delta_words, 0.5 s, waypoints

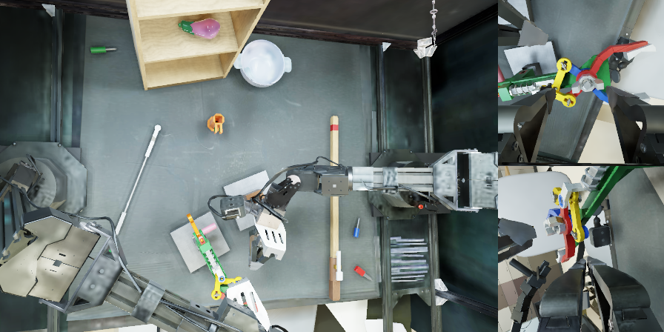R 195 698 -163, -27 49 -83, 15 87 46, 0. L 158 654 -229, 0 100 2, 29 2 -96, 55. Camera 850, 25 96 7, 97 -26 0

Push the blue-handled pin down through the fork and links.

R right 16 up 8 away 5 tipaway 1 ccw 2 open 37 L left 19 up 31 away 4 tipnear 2 ccw 3 tipright 2 open 1
